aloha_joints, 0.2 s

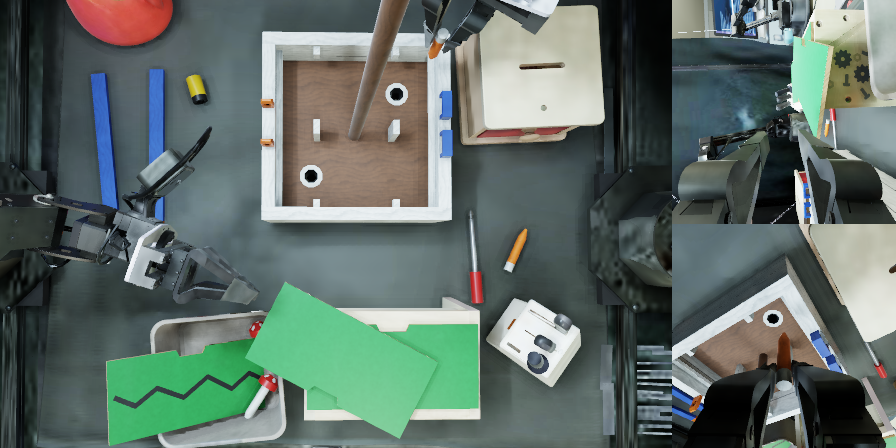R joints -43 12 -4 17 86 78, 215 -123 180, -27 13 -96, -52 -85 3, 11. L joints 4 -5 65 -155 57 78, -59 83 175, -30 -95 -8, 4 7 -100, 25. Camera -2 3 701, 3 -3 -100, 0 -100 3
[0.064, -0.088, 1.130, -2.703, 0.990, 1.362, 0.39, -0.747, 0.206, -0.072, 0.305, 1.502, 1.365, 0.17]

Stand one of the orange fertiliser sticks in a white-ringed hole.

[0.060, -0.083, 1.129, -2.712, 0.982, 1.361, 0.38, -0.718, 0.255, -0.139, 0.309, 1.556, 1.199, 0.00]
